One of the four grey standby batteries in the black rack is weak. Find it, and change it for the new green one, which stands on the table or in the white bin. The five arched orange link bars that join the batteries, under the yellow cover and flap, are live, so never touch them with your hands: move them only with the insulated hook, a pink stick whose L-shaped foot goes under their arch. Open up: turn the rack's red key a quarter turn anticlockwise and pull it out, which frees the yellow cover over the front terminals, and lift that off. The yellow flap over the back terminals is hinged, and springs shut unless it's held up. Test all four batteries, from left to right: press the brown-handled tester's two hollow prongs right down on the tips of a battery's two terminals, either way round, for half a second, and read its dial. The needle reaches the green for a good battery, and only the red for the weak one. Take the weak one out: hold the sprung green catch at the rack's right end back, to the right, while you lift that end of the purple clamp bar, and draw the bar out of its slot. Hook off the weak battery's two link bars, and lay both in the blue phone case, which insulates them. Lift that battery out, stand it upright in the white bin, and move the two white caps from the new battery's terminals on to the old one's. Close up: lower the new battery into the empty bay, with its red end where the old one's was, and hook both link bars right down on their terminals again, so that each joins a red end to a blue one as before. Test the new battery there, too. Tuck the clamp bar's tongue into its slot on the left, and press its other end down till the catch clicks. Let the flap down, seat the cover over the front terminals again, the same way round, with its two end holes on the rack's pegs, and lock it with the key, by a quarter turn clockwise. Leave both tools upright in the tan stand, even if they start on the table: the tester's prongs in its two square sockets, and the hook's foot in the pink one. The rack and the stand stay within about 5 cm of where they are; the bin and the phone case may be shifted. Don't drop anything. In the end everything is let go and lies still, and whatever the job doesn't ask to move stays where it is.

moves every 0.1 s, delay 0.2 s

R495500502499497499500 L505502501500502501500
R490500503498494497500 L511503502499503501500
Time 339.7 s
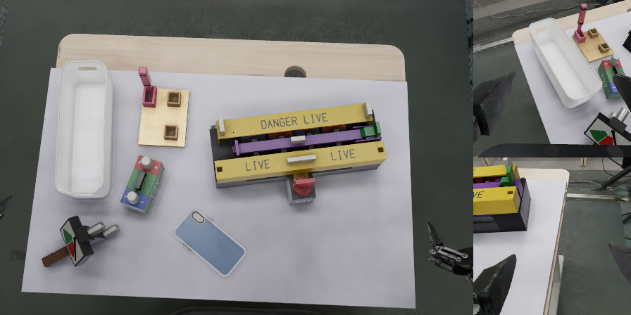C575 R601772294484559579598499520089e608707146 L402737302534559573590501457088e399701161

R476500508495486493486 L525508503498507503491e488479507
R466499511493480490487 L535512505497510505491e483472512
R451496518490471486479e580479563 L550518505495515506484
R441497521488465483485e595469597 L559519507494518507488
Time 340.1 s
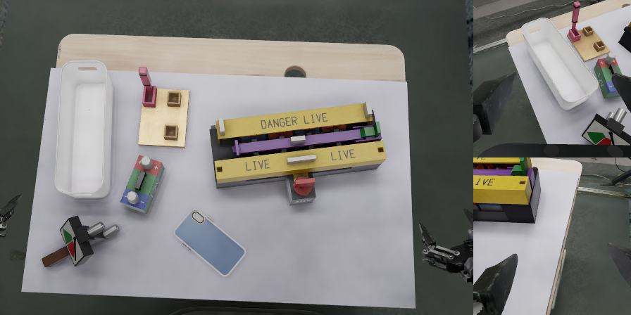C575 R595773295479565573594494532083e616705153 L408739304537561570587503451084e396698164

R433496523487459481480 L564521507494519508483
R431497524486458480486 L565521508494520508488e466476556
R433498525486458480480 L565521507494520508484e467476568
R430501524485457478486e476380708 L564522506494520509489
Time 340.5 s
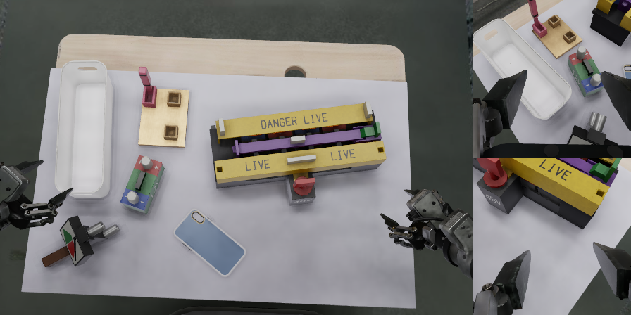C575 R572773301466582547567486573060e645693192 L431746308545570555573507432067e384691179

R441502522485458475480e436381688 L564521506494520509484
R447500526487459475486e404393663 L564521507494520508488
R451500524489464479486e396418624 L562521508494520508483
R457499521492470483493e401442588 L561522509494519508488
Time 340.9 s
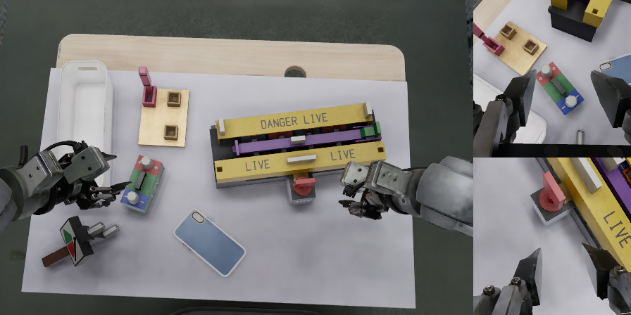C575 R548774306471595513518493598034e638660253 L460756312549581532546507412047e373683216

R473498517496482490500 L555519509495517508484
R487500510498492495500 L547517509496515508489
R494500506500497498500e473482508 L536513509497512506493
R497500501e475479503 L530511508497509504500
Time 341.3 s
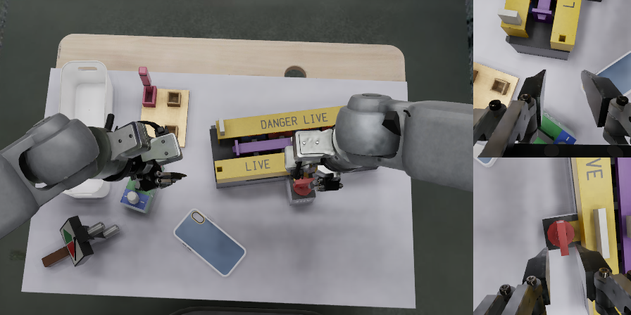C575 R536773311485599499490500600028e611642280 L481763315547587515524503403031e376678249

R504500502 L520508505498505503500e523480534
R503500501 L513505503499503502500e519477523
Re490491500 L502503503
Re490491500 L499501503
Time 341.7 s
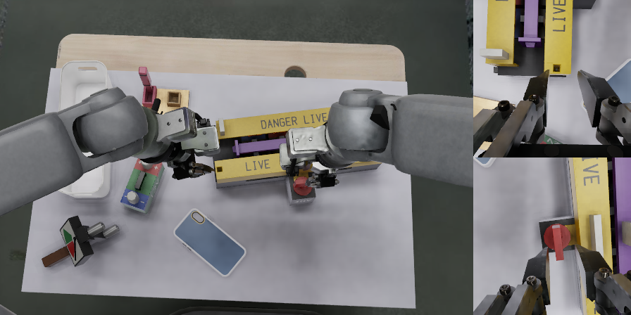C575 R535773312486599498488500599028e604636281 L493767317543590506513501401027e385672269

R502500501
hold
hold
hold
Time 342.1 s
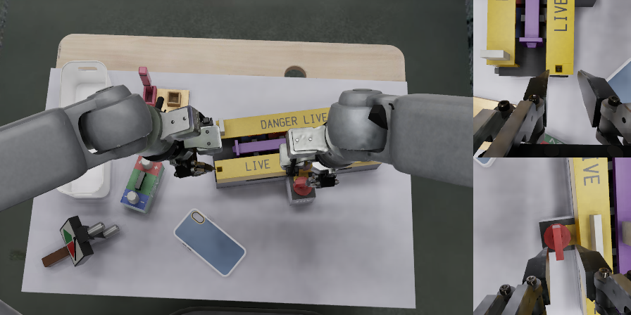C575 R535773312486599499488500599028e602635281 L493767318542590506512501401027e387669271

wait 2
R500506499
R499512498
R499523496e486506512
R499530497e482509516
R503525498
R502518499
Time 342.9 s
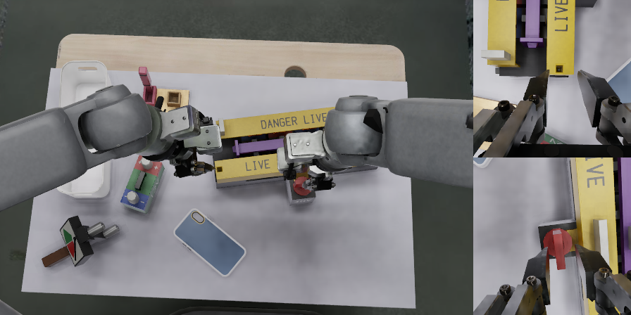C575 R534779312485599499488499599028e599636284 L493767318543590506512501401027e387669271

R501509500499500500473
R501504500499500500473
R501501500500500500482e496498500
R500501500500500500493e496498500
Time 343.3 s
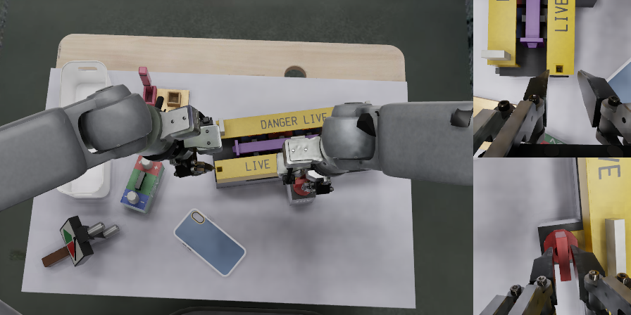C575 R534785312486599498488500599009e596639287 L493767318543590506512501401027e387669271

R500501500500500500493
R500500500500500500493
hold
hold
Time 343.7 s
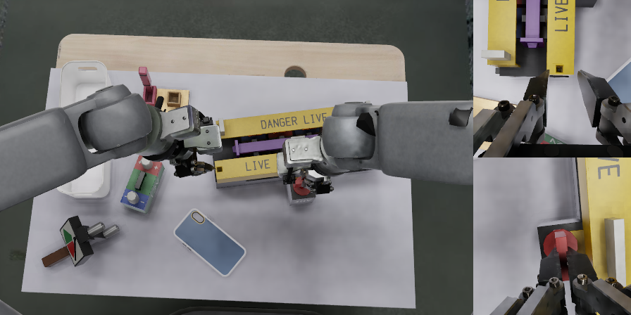C575 R534785312486599498488500599009e595638287 L493767318543590506512501401027e387669271

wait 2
R500501500500494500493
R500500500500488500493
R501500500500478500493
R501500500500470500493
R500500500499469499493
R500500500499471499493e498506505
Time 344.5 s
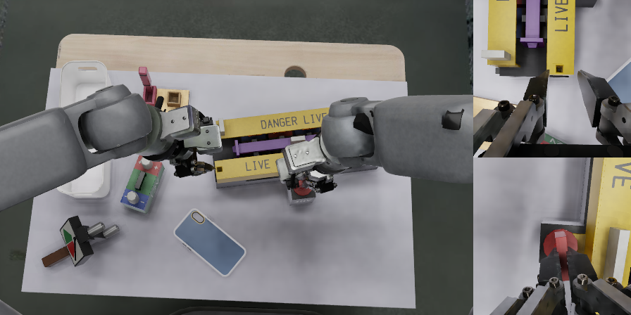C575 R534785311486599495458499591009e593638288 L493767318543590506512501401027e387669271

R500500500500464500493e502509505
R499500500500457501493
R500500500500455500493
R500500501500455499493e498511508
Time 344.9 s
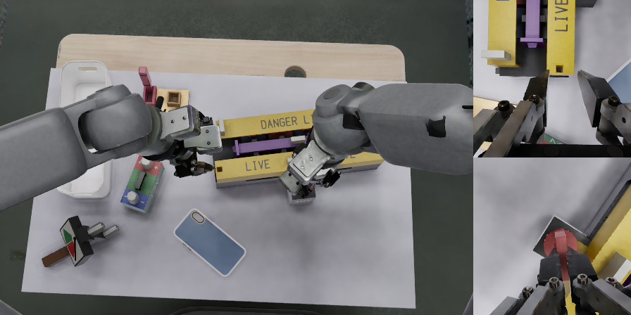C575 R535785311491599489422500563009e590639289 L493767318543590506512501401027e387669271

R500500501500460499493e506515507
R499501500499467501493
R499501500499478501493
R499500501500487500493
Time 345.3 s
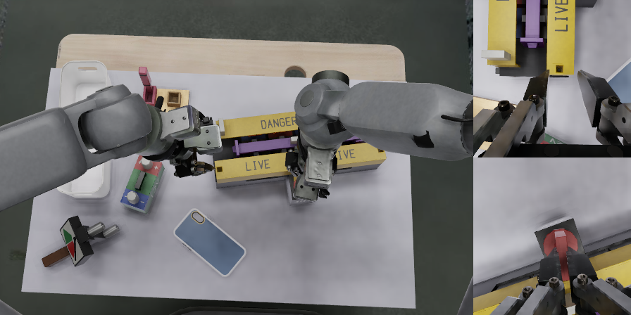C575 R535784311499599486400500506009e588641292 L493767318543590506512501401027e387669271

R499500501500494500493e508509502
Re510509501
hold
hold
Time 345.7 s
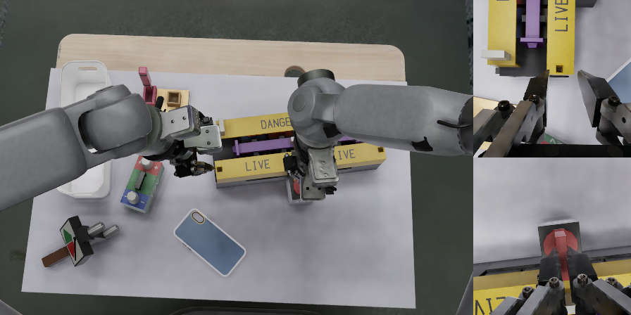C575 R535784311502599486401500488009e589643292 L493767318543590506512501401027e387669271

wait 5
R500495500
R500490500
R500484500 Le505485503
R500481500e512495492 Le507480503
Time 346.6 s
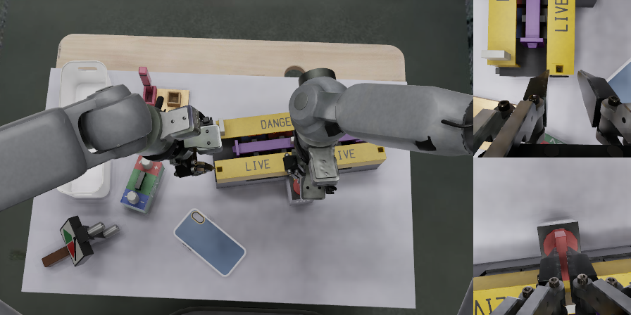C575 R535784311501599485401500489009e591644292 L493767318543590506512501401027e387668271

R500475500e514494490 L503501501
R499472500 L509501501
R506476501501503502493 L524502501e523486522
R514481501502505502493 L536504502e533483530
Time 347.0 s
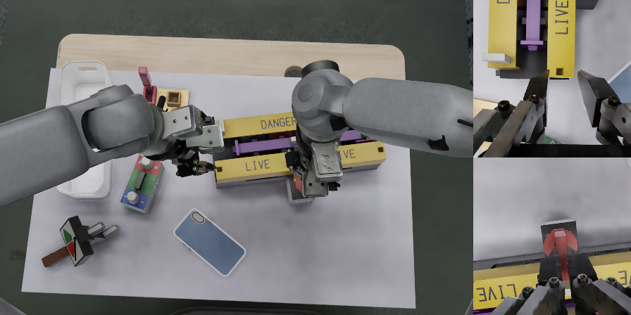C575 R535776311502599485401500489009e595642289 L494767318543590506512501401027e391663273

R530488497502511505493 L547506504
R540493496502516507493e558506463 L555506505
R554494494502522509493e574515447 L558506503e554494537
R560493493502525511493 L554505504e555490531
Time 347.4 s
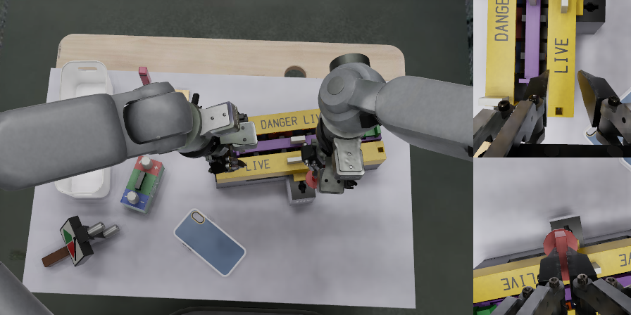C575 R542769311495599488400494499009e607639280 L510769320542590506513501401027e403659285

R559493493502525511493 L541505506
R553494493502523510493 L533504506
R542495494502518508493 L522503503e530488508
R533496496502514507493 L514502501e527481503
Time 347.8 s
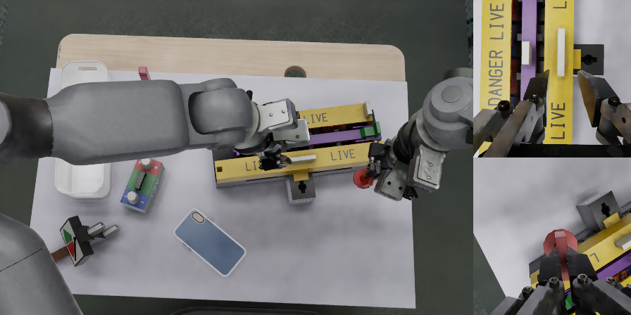C575 R565767310478597495407480530009e633647257 L530770322542590506512501401027e421657297

R521496498501509504493 L503501504
R513497499500506503493 L500500503
R506498500500503501493e506510489 L499500501e508490498
R503500500e504507494 Le507490498
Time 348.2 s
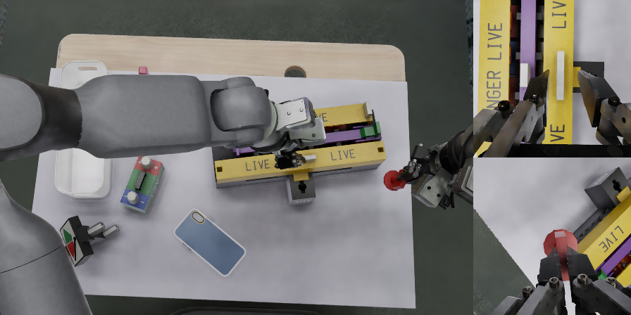C575 R577765309469595501415472546009e645656240 L535771323543590506512501401027e430653299

hold
hold
hold
hold
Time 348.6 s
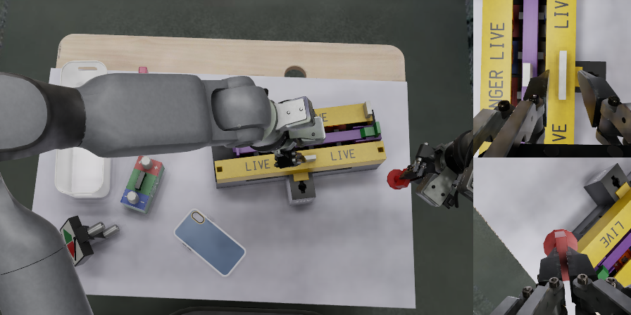C575 R577765309469595501416473547009e646658238 L535771323543590506512501401027e432651299

hold
L501506499
L502512499499501500500
L501522499
L500529500e513510508
L499525500e512507506
L498517500
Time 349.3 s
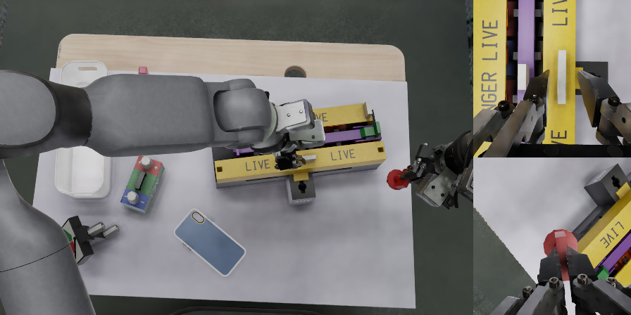C575 R577765309469595501416473547009e646658238 L536776323543590505511500401027e433653300

L499508502501500500473
L500504500501500500473
L501501500500500500482
L501501499500500500493
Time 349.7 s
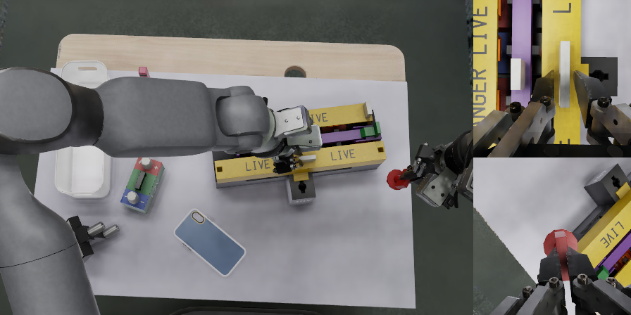C575 R577765309469595501416473547009e646658238 L535782323543590505511501401013e436655302

L500501499500500500493
L500501499500500500493
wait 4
L500495499
L500488499
L501475500
L501466500
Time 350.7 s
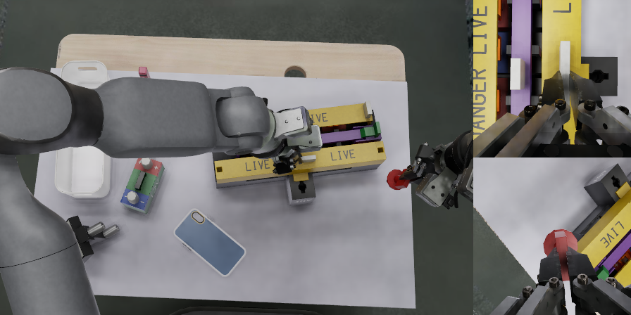C575 R577765309469595501416473547009e646658238 L535781323543590506512501401008e435654301

L501467507
L500471513
L497472528e504479491
L496470541e507479491
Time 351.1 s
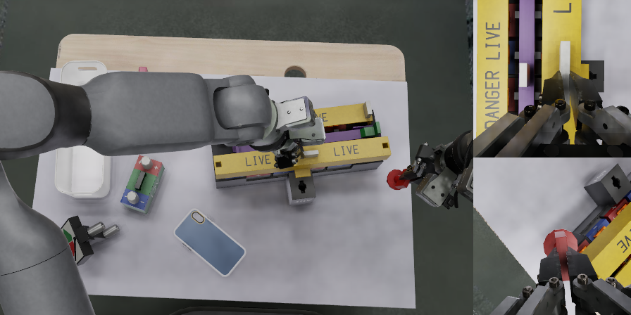C575 R577765309469595501416473547009e646658238 L535770323542590504511500401008e434647298

L493474555
L492479559
L493495555
L494509549
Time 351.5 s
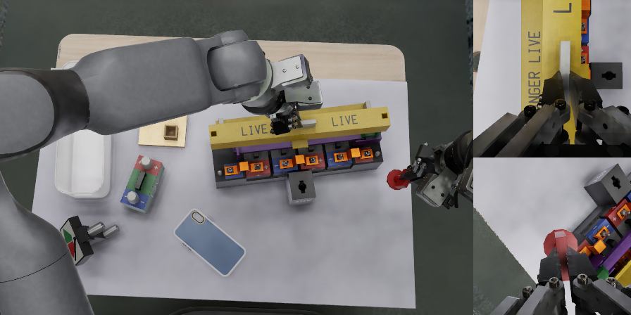C575 R577765309469595501416473547009e646658238 L533761337543590504510499401008e436643297

Re502505497 L494533539
Re502505497 L495547536
L495555527
L495555522e505550516
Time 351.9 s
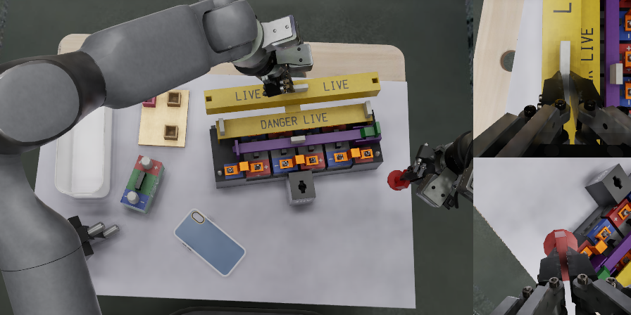C575 R578765309470595501416473547009e646658238 L530768354543590505511501401008e440651301

L497544517e500546512
L500534512
L501525509
L500522505
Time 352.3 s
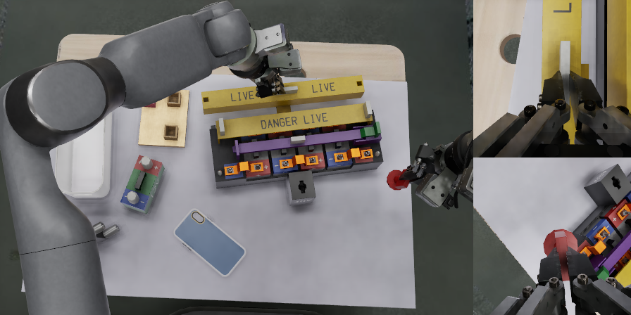C575 R577765309469595501416473547009e647659238 L528788361542591505511501401008e443667307

L499518502e497521502
L499513503e494520501
R495501500500498499493 L502505502
R490502501500496498493 L502500502
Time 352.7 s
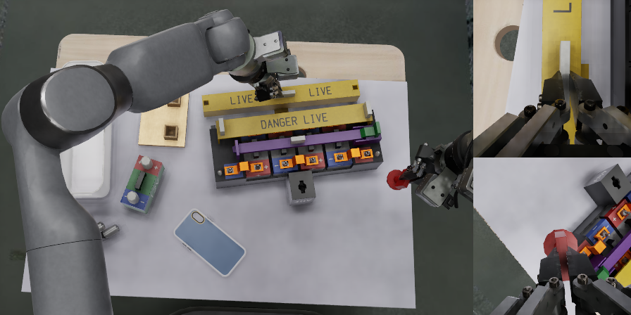C575 R577765309469595501416473547009e646658238 L528797363542591505511501401008e443675308

R476503502499490496493
R466504502499485494493
R451507503498479491493 Le495507500
R442509504497475489493 Le494508499
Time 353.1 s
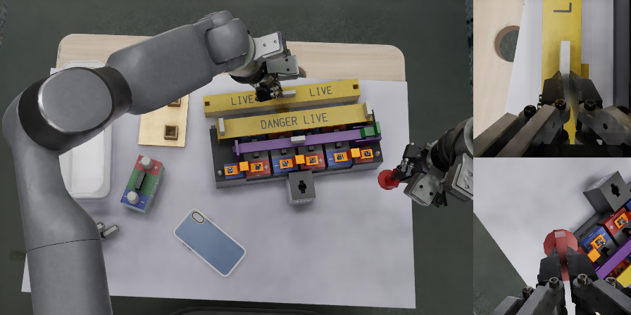C575 R571766309473596498411476540009e641654247 L528798363543590505511501401008e442678308

R439509504497474489493
R442509505497475489493
R451508504498480491493
R459508505499484493493e450504540
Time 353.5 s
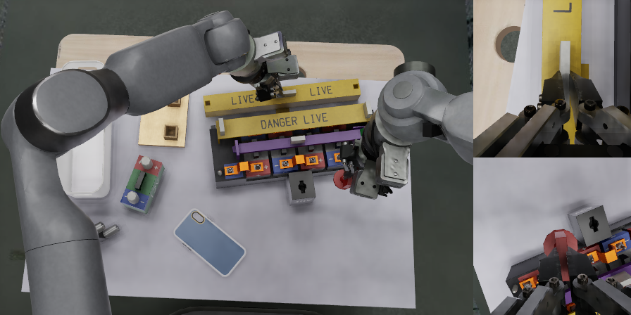C575 R550769310489599489401490509009e620644273 L528798363543590506511501401008e441679308

R475512503499490495493e469511527
R483516501499494498493
R493516501499497499493 Le496506499
R497513500 Le495507499
